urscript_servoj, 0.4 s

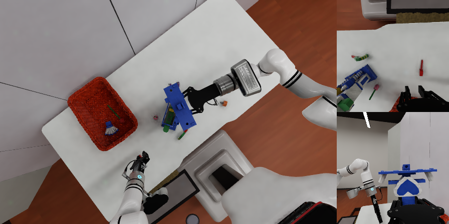R joints 34 104 80 55 133 -68 78, 411 15 300, 21 98 -1, 98 -20 6, 30. L joints -13 -94 -90 -105 -49 91 -29, 355 247 95, 31 -20 -93, -5 97 -23, 27. Camera 381 80 825, 8 -6 -100, -61 -79 0
servoj([0.5963, 1.8139, 1.4024, 0.9634, 2.3191, -1.1851, 1.3632]) # right
rq_move(132) # right
servoj([-0.2346, -1.6361, -1.5623, -1.8295, -0.8475, 1.5836, -0.5104]) # left
rq_move(145) # left

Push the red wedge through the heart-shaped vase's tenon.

rq_move(255) # right
servoj([-0.2569, -1.6588, -1.4634, -1.8089, -0.7198, 1.5951, -0.5365]) # left
rq_move(140) # left
